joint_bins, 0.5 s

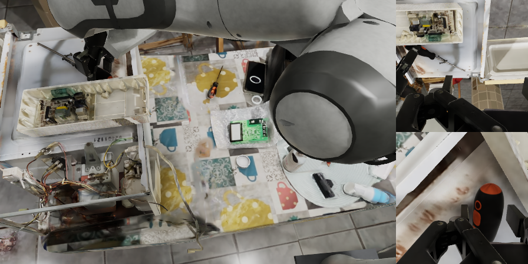R joints 34 47 11 -72 9 122 -17, 541 198 321, -13 25 -96, -78 58 26, 53. L joints 3 -62 8 -161 2 127 6, 352 402 582, 49 -2 -87, 0 100 -2, 89. Camera 65 10 904, 45 -8 -89, -9 -100 4

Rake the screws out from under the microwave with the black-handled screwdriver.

128 128 128 129 128 128 128 153 128 128 128 128 128 128 128 255
